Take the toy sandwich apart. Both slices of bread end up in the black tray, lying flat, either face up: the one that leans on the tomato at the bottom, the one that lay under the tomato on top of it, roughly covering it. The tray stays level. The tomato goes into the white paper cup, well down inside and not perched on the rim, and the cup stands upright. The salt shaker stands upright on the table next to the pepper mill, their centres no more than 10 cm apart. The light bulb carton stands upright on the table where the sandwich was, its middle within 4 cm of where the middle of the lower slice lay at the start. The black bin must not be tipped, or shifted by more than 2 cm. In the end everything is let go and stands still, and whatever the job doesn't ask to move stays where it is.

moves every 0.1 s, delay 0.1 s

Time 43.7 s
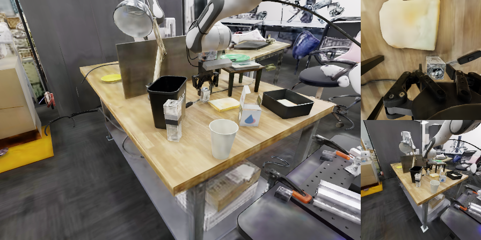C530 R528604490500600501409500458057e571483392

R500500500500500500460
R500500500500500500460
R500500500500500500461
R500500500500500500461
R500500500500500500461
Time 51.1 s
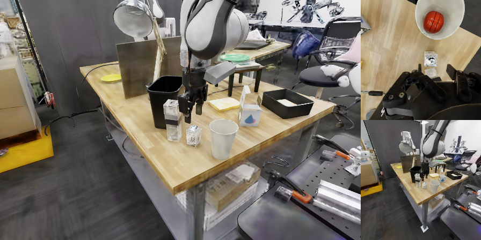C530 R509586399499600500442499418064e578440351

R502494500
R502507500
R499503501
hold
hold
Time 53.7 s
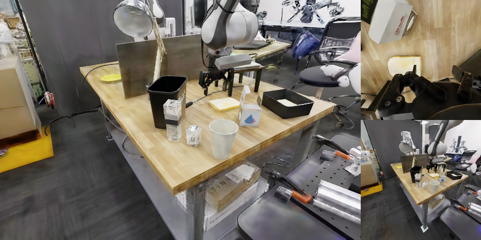C530 R535589453499599511407503463086e578448368

R513511532502508502500
R513511532502509502500
R512512530502509501500
R512511531501509501500
R512511531501509501500
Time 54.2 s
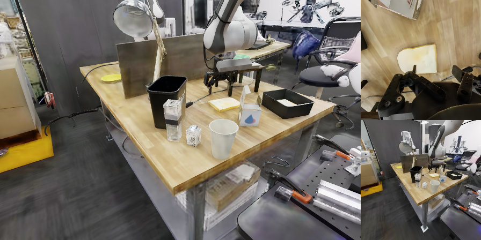C530 R543595469499599514402502478086e576455376

R513510529501508502500
R507507518501505501500
R504505514501504501500
R503505513500505501500
R507506516500504501500
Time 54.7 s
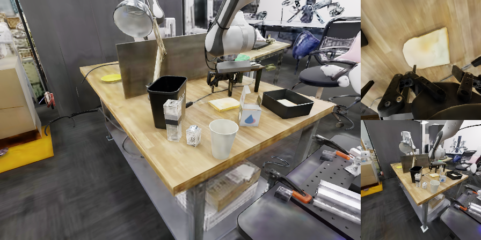C530 R547598480500599516401501490086e575461382

R506506513500503501500
R502503509501503501500
R501503506
R502503507500502501500
R503503508
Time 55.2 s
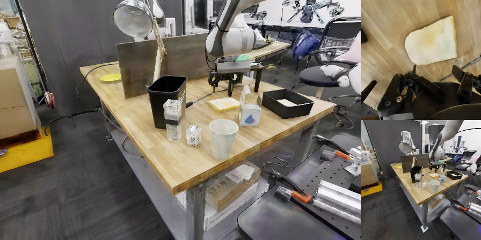C530 R550600485500599517400501495086e575465385

R502503507500502501500
R502503506
R501503503
R500501502
hold
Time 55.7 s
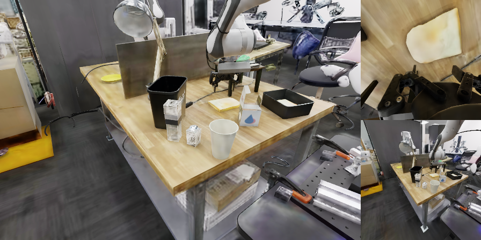C530 R551601488500599517400501497086e575467386

hold
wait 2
R504509506
R509518512500501500500
R510526513
R505526510
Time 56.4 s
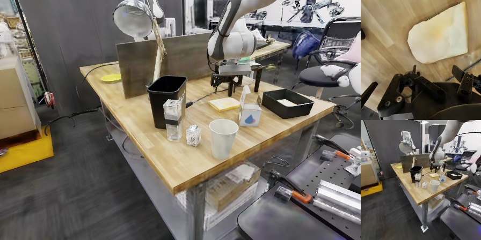C530 R554606490500599517400501498086e576470389

R499519504
R499514503
R496507495500499500500
R493502487501498500500
R484499479499495500500
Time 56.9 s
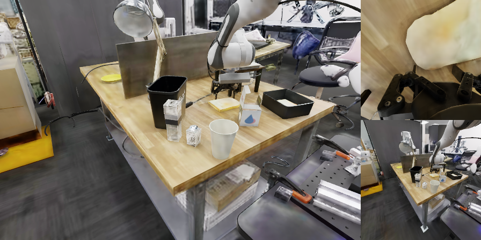C530 R554614491500599517400501497086e575476392

R478499474496492500500
R476499475494492500500
R479499476494492499500
R489500485497495499500
R490500486497496499500
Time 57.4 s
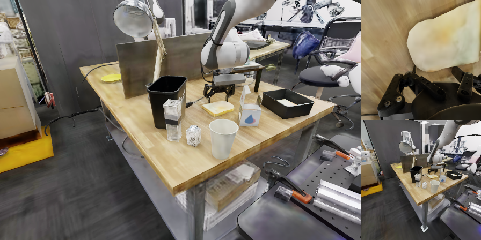C530 R543614479498600510401500484086e573473388

R491501485496495499500
R487499483496494499500
R493498491498497499500
R497500492498498499500
R498501491
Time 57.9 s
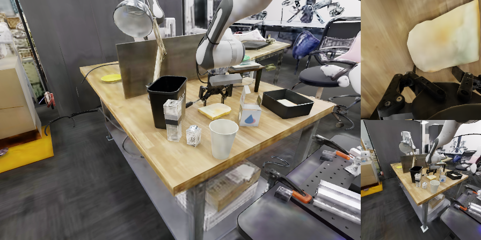C530 R538614472499600505403500476086e572472387

R495500490498498499500
R496499491498498499500
R498499493
R498499494499498500500
R498500493
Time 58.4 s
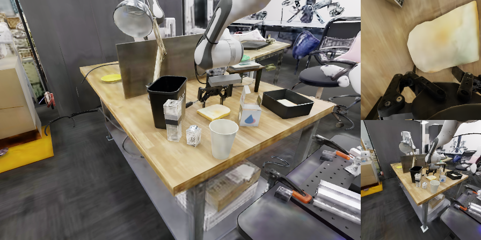C530 R536614469500600502404500473086e571471386

R497500493499498499500
R499499496
R500499498
hold
hold
